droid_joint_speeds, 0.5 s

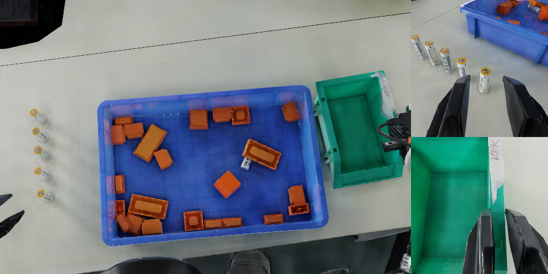R joints -9 -64 -24 11 30 54 43, 291 -384 74, 70 8 -71, 9 -100 -2, 11. L joints -4 92 -58 18 -90 -53 -63, 213 255 86, 55 -77 -33, -81 -58 0, 29. Camera 75 -42 932, 26 -2 -97, -9 -100 0

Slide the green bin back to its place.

[-0.53, 0.00, 0.40, 0.38, -0.12, -0.08, 0.03, 1.00, 0.00, 0.00, 0.00, 0.00, 0.00, 0.00, 0.00, 0.64]
